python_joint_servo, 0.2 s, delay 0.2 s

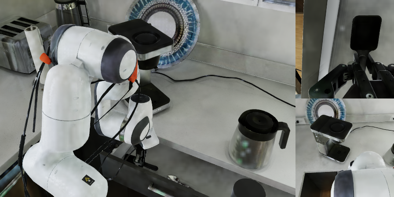R joints -38 15 4 -156 -6 172 81, 207 325 -99, -1 -1 -100, 34 94 -1, 19. Camera 193 -501 909, 4 78 -63, 100 -5 0
arm.servo_j([-0.655, 0.269, 0.066, -2.720, -0.110, 2.998, 1.421])
arm.gripper.move(0.019)

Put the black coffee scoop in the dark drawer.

arm.servo_j([-0.606, 0.429, 0.016, -2.663, -0.123, 3.109, 1.450])
arm.gripper.move(0.000)
